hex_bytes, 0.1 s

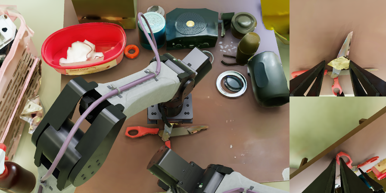R 43 817 167, -19 93 31, -85 -31 42, 9. L 32 815 316, -1 100 3, 100 1 0, 53. Camera 833, -3 91 42, 100 4 0

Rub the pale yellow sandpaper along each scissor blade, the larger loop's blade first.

800800800800800800FFF8038097DA7EC81080F6A4
